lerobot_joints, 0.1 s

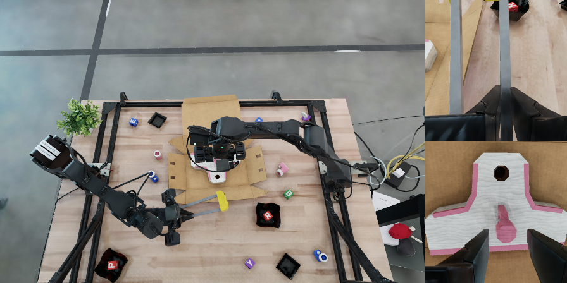R joints -8 129 113 -70 0 -104, 69 -9 102, 2 9 -100, -10 99 9, 32. L joints -35 95 40 11 -34 -28, -139 90 96, 12 -82 -56, -99 -15 0, 9. Camera -305 10 1041, 43 0 -90, -1 -100 0
{"right_j1.pos": -8.4, "right_j2.pos": 128.9, "right_j3.pos": 113.1, "right_j4.pos": -69.8, "right_j5.pos": 0.2, "right_j6.pos": -104.0, "right_grip.pos": 40, "left_j1.pos": -34.8, "left_j2.pos": 95.1, "left_j3.pos": 40.1, "left_j4.pos": 11.3, "left_j5.pos": -34.1, "left_j6.pos": -27.9, "left_grip.pos": 11}

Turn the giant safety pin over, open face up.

{"right_j1.pos": -3.5, "right_j2.pos": 110.7, "right_j3.pos": 86.7, "right_j4.pos": -47.4, "right_j5.pos": 1.8, "right_j6.pos": -101.3, "right_grip.pos": 57, "left_j1.pos": -34.8, "left_j2.pos": 95.1, "left_j3.pos": 40.1, "left_j4.pos": 11.3, "left_j5.pos": -34.1, "left_j6.pos": -27.9, "left_grip.pos": 0}
